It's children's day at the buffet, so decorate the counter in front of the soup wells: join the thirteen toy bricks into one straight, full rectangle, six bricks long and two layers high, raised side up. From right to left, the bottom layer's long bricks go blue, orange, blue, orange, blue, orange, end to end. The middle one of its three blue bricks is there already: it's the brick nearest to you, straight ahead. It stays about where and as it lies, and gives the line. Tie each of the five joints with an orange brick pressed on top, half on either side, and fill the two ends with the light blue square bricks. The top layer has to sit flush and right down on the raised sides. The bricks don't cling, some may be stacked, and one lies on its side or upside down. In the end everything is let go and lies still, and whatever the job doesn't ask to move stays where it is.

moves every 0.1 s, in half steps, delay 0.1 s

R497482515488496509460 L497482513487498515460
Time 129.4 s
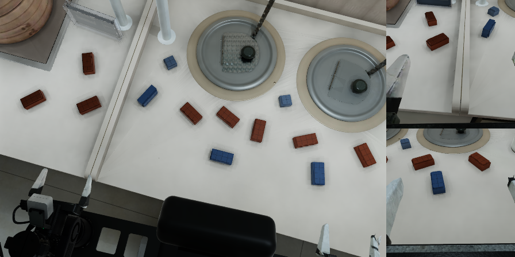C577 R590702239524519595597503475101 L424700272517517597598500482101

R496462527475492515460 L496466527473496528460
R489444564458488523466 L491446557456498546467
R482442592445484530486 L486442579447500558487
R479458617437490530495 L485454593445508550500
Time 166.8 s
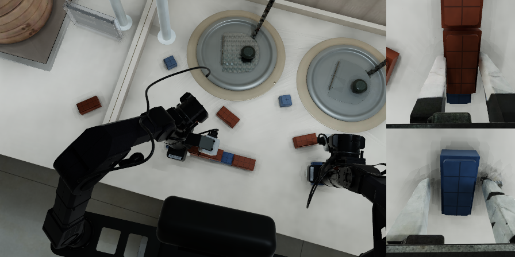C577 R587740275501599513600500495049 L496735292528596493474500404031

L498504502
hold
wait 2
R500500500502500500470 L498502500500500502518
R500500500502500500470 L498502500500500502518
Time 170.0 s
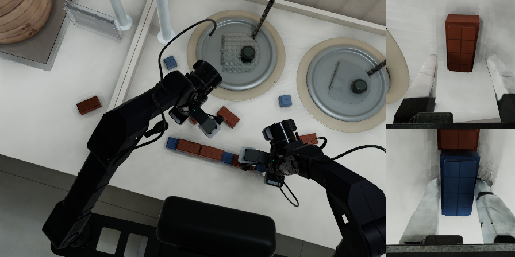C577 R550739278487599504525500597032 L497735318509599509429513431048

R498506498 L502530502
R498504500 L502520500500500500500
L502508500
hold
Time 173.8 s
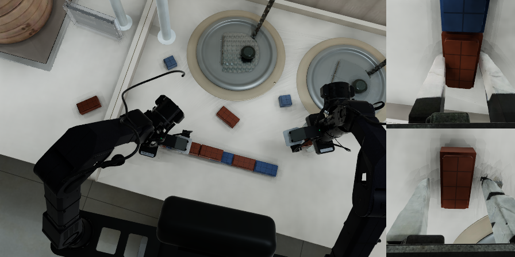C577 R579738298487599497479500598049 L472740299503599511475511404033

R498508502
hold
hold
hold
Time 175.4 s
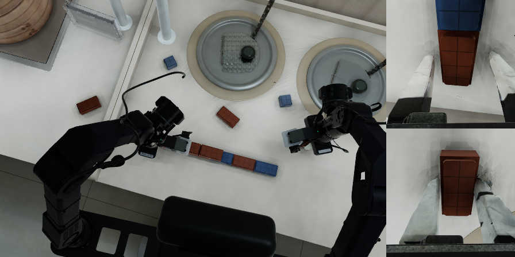C577 R578739298486599496480501598031 L470739298501599511475511404054

R402440480504516497490 L413438555496464493500
R370450466502518498490 L376458563491452494500
R355462459502520500490 L366472565490450492500
R352476455502522500490 L362486565492448491500
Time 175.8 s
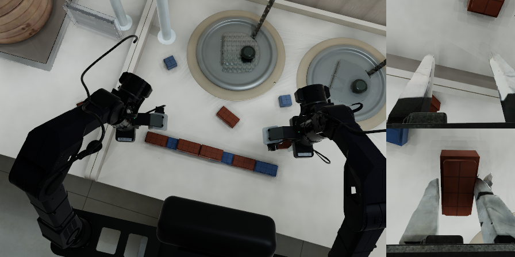C577 R562730294487599498499501600031 L453729307504600507499507400054

R354484457502522502490 L366492565494450491500
R371496461502518502490 L385504557494456491500
R387504466502514502490 L398510550496460491500
R417516474500510502490 L426518538498472492500
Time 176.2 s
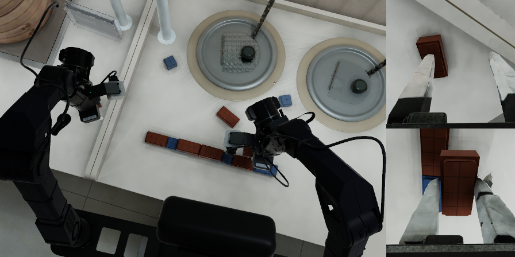C577 R538728287487599502520501598031 L430728319509599505531502405054

R437526480500506500490 L445520530499480494500
R465526489 L475518517501490496500
R480522494500500500490 L490514510
R491512498 L498508502
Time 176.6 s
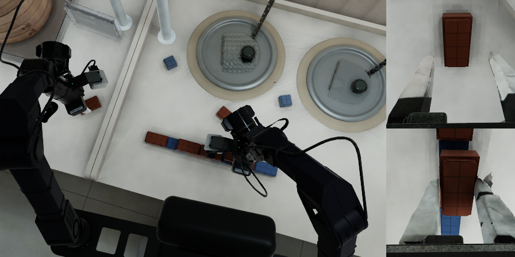C577 R528731285486599504525500597031 L421731324512599506542500409054

R497506496
R498502498
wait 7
R498506498 L502516500498500500494
R495512497500502498490 L505534495496500499494
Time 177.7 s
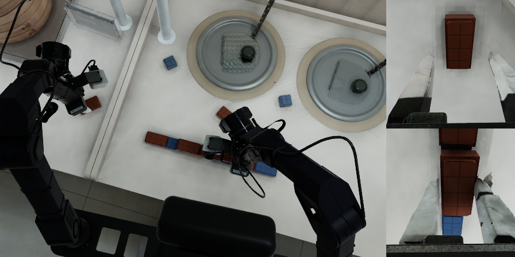C577 R527732284486599503525500597031 L421732324512599507542501409053

R495512497 L505542495
R497510496 L505544497
R498506498 L504528501500500500500
R498504500 L503518504502500502500
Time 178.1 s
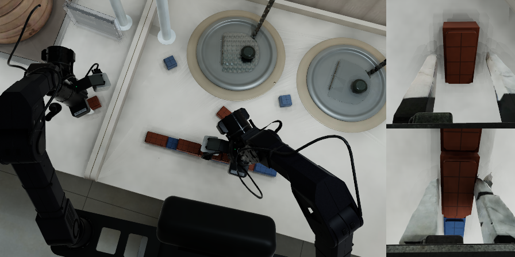C577 R526733284487599503526500597031 L421739324513599505542500409048

L500508502
hold
R502502502
R502502500
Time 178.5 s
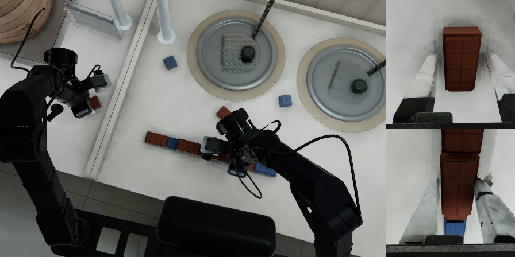C577 R526734284487599503526500597031 L422740324513599506542500409048

R502504500
R502504500
R504504501
R504506501
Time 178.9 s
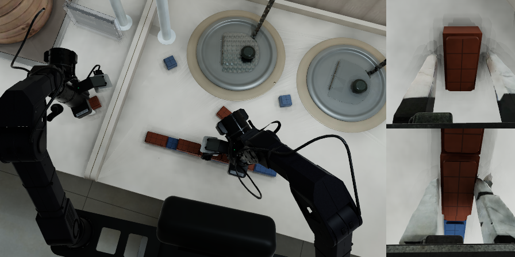C577 R526734284487599503526500597031 L421740324512599506542501409048

R504508501
R502508502
R502506500
hold
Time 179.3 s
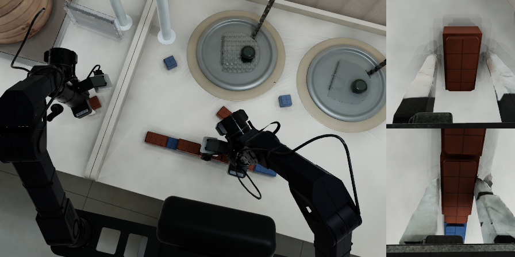C577 R526735284487599504526500597031 L421740324512599506542501409048

R502502500
R504502501
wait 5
R502502500500500500523 L500500500500500500471
R502502500500500500523 L500500500500500500471
R500500500500500500516 L500500500500500500483
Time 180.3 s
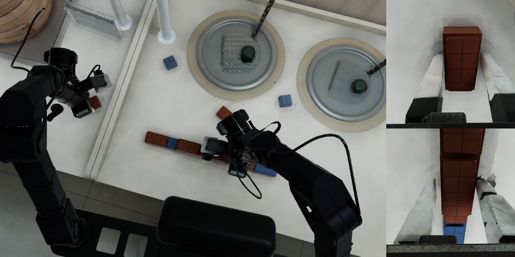C577 R527736284487599503526500597044 L422740324512599506542501409033

R496496501 L500500500500500500489
R496496501 L500500500500500500489
R496498501 L500500500500500500489
hold
R498474500502502502500 L509472502502504500490
R496450503505502503500 L515446503504506499490
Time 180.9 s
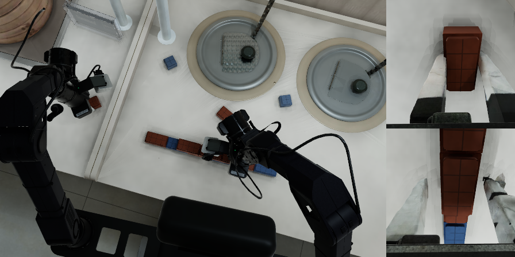C577 R527736284487599503526500597053 L422740324512599506542500409031

R495432534508516507500 L547428488504518499490
R493424565508528509500 L577422476504530499490
R493454602506538511500 L609438453500542498490
R495492626504546511500 L621452444500546498490
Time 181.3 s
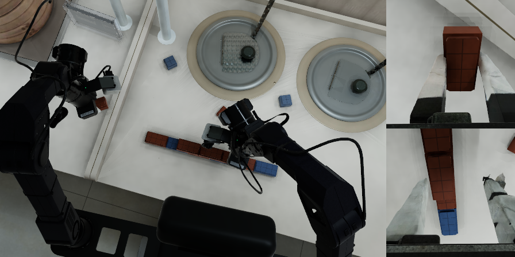C577 R526724292484598509538498592053 L432729320513599504529500404031

R499532615502542510500 L625472435498548500490
R502552596500536508500 L625482435498550500490
R500556561497524505500 L623496436498546500490
R500554539496516503500 L620506438500544500490
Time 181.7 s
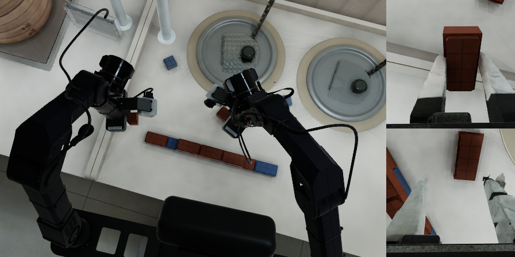C577 R525725312480596518561498579053 L456723308513599499498499400031

R499540516496508503500 L603522446500536500490
R498526509 L586534453500528500490
R499510504 L559540469500516500490
R500504502 L538540478500508500490
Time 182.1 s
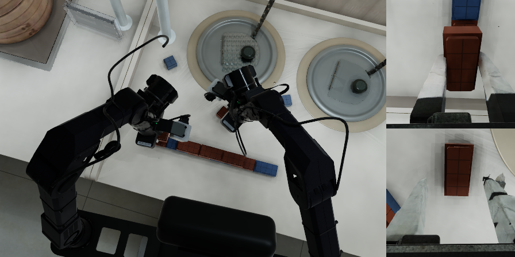C577 R524731315480596518565500576053 L476727299514599497476500403031

L518528490
L509516496
L504506501
hold
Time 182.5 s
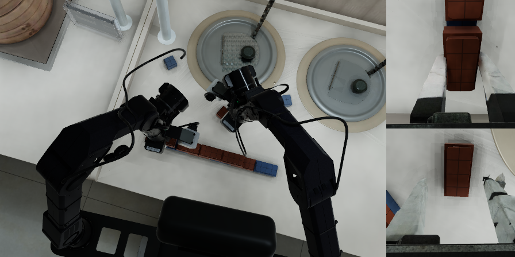C577 R524731315480596517565500576053 L479731297514599497474500404031

hold
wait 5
R500516500500500500495 L502506498
R500534498500500500495 L503510495
R500544498 L503510495500498500490
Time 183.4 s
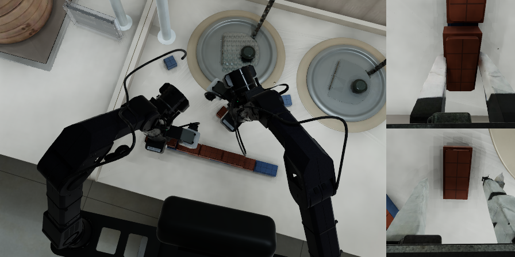C577 R524733316479596518565500576050 L480732297514599497474501404031

R498544500 L503508495
R496530503 L504504497
R498522500500500500500 L502504498
R498510500
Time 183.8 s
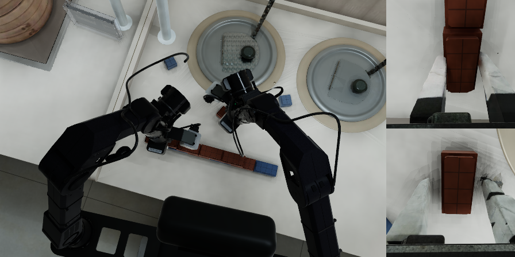C577 R524739316479596518565500576048 L480733297514599497475501403031

hold
hold
L500502498
L499504496
L498504498
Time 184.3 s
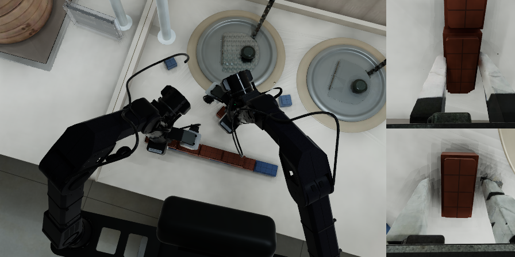C577 R523740316479596518565500576048 L480734296514599497475501403031

L498506500
L498506502
L498506500
L498506500
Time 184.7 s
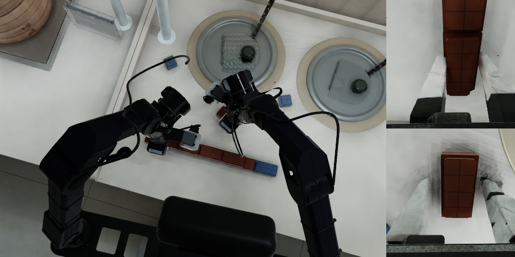C577 R523740316479596518565500576048 L480735296514599497475501403031

L500504500
hold
hold
hold
R500500500500500500470 L498502502502500500524
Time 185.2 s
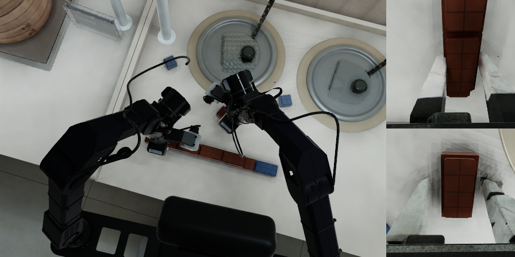C577 R523740316479596518565500576048 L480735296514599497475501403031

R500500500500500500470 L500502500502500500524
R500500500500500500483 L500500500500500500516
R500500500500500500488
R500500500500500500488
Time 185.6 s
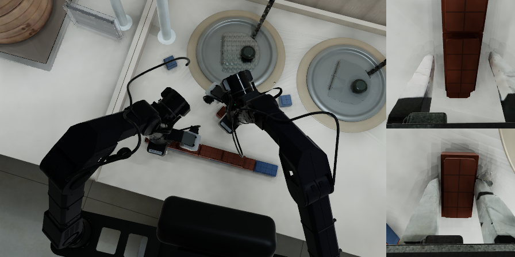C577 R523740316479596518565500576032 L480736296514599497475501403054

R500500500500500500488
hold
R508466498502498502490 L500474508502498498500
R513432495 L500448518503496495500
R541404463504486501490 L496428552506484489500
R565394438506472501490 L494420579505474483500
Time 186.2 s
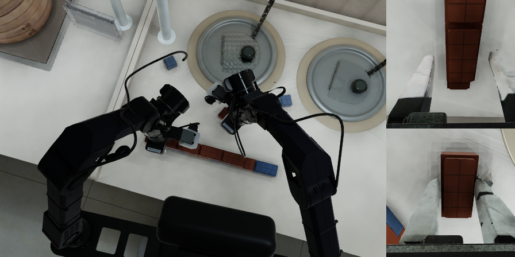C577 R525735314479596517563500578032 L479731298514599497477501403054

R585416397502466500490 L491440612503460475500
R590436381502462502490 L491460633502452469500
R577474378502464502490 L490488641501452467500
R561496389502470502490 L492502640503454467500
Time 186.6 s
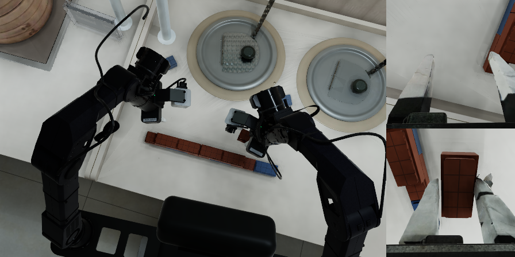C577 R539726294476597509539502592032 L479720319533594504504503400054

R530520418502478502490 L496516638505458466500
R507536445502486502490 L498524635505460466500
R494528479505492503490 L500534616504466471500
R488518492 L500540600505474476500
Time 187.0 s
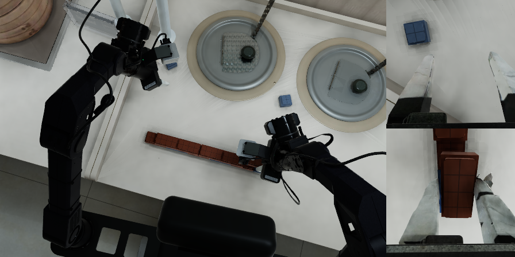C577 R544731280474596506527501596032 L479723344551584518533501406054

R490506502 L502540567507484482500
R494502501 L503538542506490489500
L502526518503496495500
L504514507
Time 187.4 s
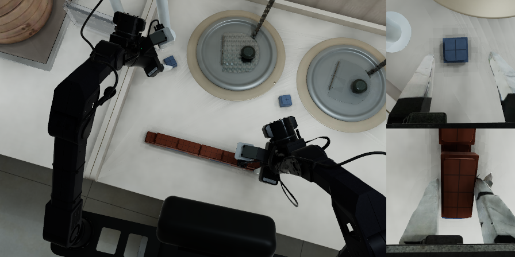C577 R543732280473596507526500597032 L479730357557577527543500410054

L503504504
hold
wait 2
R498506498 L506518501500498498494
R495510497 L513538501498496498494
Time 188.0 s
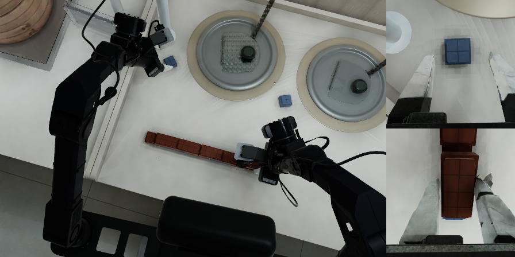C577 R543732280473596507526500597032 L480731358558577528543501410053

R494510499 L515548501
R495510497 L516548501
R498506500 L511528504502500500500
L505512505
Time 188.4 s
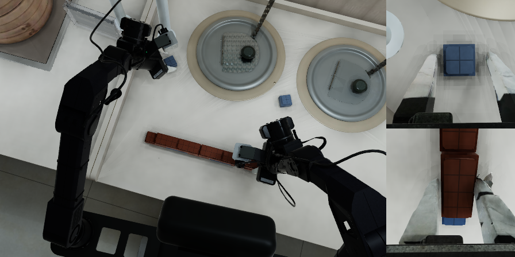C577 R542733280473596507525500597032 L482739359558576528545499410048

L502504502
hold
R502502500
R502502498
R502504498
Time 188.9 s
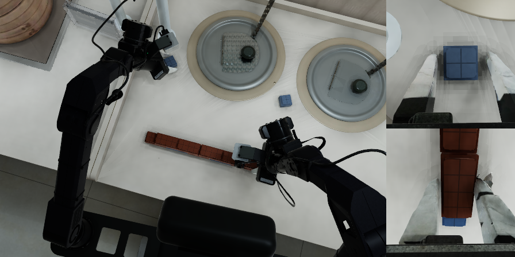C577 R541734280473596507525500597032 L482740359558576529545500410048

R502504498
R502504500
R504506499
R502508502
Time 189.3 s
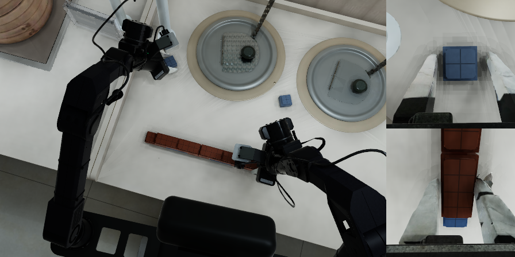C577 R542734280473596507525500597032 L483740359558576529545500411048

R502508500
R502506500
hold
hold
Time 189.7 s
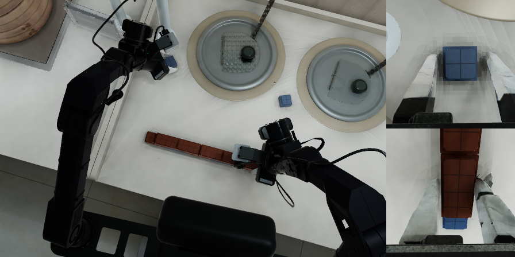C577 R541735280473596507525500597032 L483740359558576529545500411048

hold
R502502500500500498523 L500500500500500500471
R502502500500500498523 L500500500500500500471
R500502500500500500516 L500500500500500500483
L500500500500500500489
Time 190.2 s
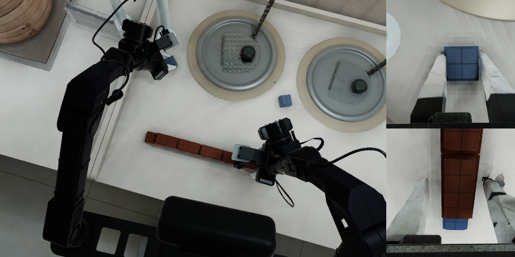C577 R542736280473596507525500597052 L483740359558576529545500411031

L500500500500500500489
L500500500500500500489
hold
R501470506502504502500 L496472489502502502490
R502444510504508501500 L489444478502506502490
R524430548504534499500 L479430437503522504490
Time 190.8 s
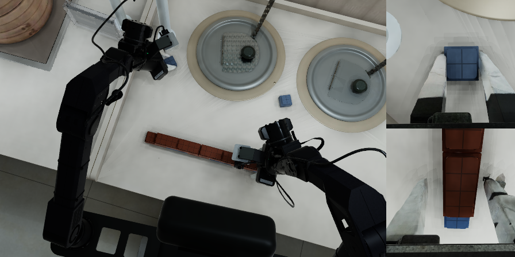C577 R542734280473596506527501596053 L482738358557577528544500410031

R544430583504556497500 L466440403501536506490
R563456616502574498500 L454464369495544507490
R572482630499582496500 L450478359493546508490
R577512633495584497500 L453490351493546504490
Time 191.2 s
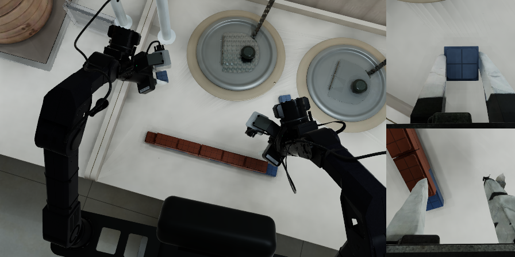C577 R549722296479596518563499578053 L476728338560579514517504402031

R574528632496584499500 L457494352492546500490
R567542615498574498500 L464504365493540495490
R560550600498564498500 L472510377492534493490
R543552569496546501500 L484522405495526495490
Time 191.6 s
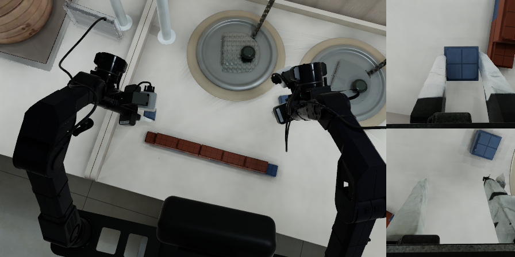C577 R562723319491596527594500533053 L469727311562578491485501401031

R531552549498532500500 L495526427495518497490
R515542521498518500500 L505524464499510496490
R506528509500506500500 L509516486
R501512504 L506508499
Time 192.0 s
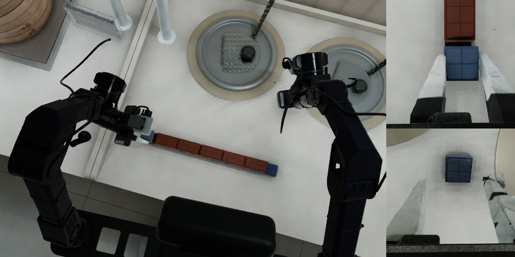C577 R567730327496596527599500514053 L468732299562577483475499403031

hold
hold
hold
R502516500498502498495 L504506497
R504534501498502498495 L505510495
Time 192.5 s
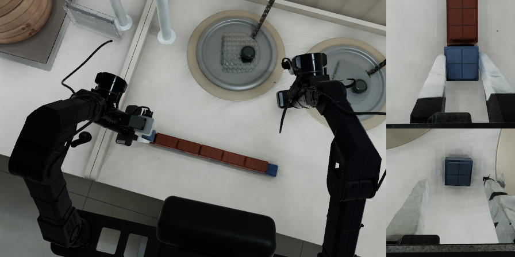C577 R567731328496596528599500514052 L469732300562577484474501403031

R502546502 L503510493
R502550502 L503508495
R500534502 L502506498
R500522502 L502504498
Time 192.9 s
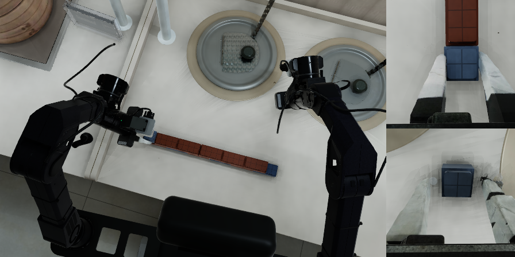C577 R567738329497596527599500513049 L470734299563576484474501403031

R498510502
R498504502
L498502498
L498504498
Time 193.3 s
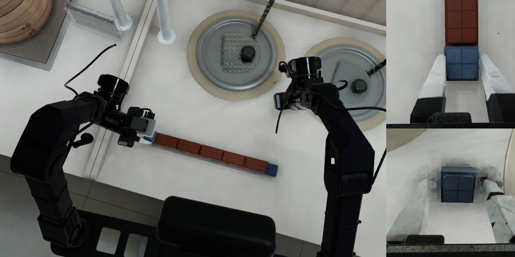C577 R567740329497596526599500513049 L470734299563576484474501403031

L498504498
L498504500
L500506500
L500506500
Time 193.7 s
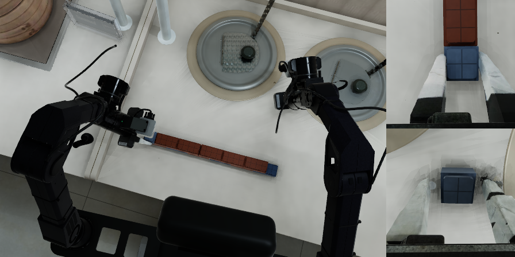C577 R567740329497596527599500513049 L470734299562576484474501403031

L498506500
L498506500
L498504500
hold
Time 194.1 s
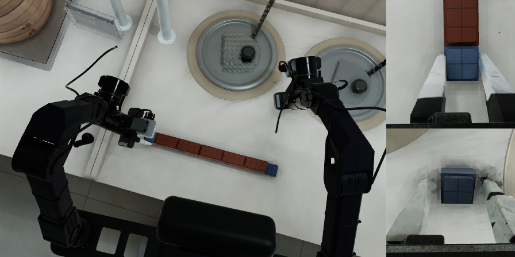C577 R567740329497596527599500513049 L470735299563576484474501403031

hold
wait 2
R500500500500500500470 L500502500500500502540
R502500500500500500470 L500502500500500502540
R500500500502500500483 L500500500500500500529
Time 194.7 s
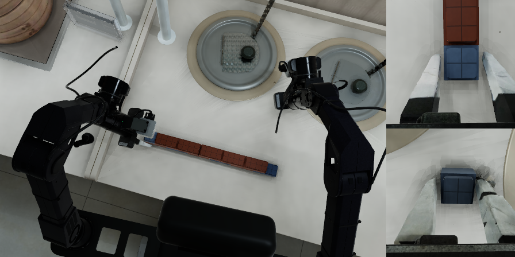C577 R567740329497596527599500513034 L470736299562576484474500403051

R500500500500500500488 L500498502500500500509
R500500498500500500488
R500500500500500500488
hold
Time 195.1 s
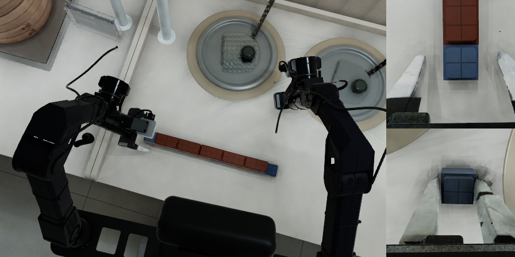C577 R567740329497596527599500513031 L470736299562577483474500403070

R500472490500496500490 L496468501504500499500
R497446478502490500490 L490434502506500499500
R492432440500466500490 L503420485505500497500
R487430409500444500490 L516428468
R481440377498430500490 L519460465500502500500
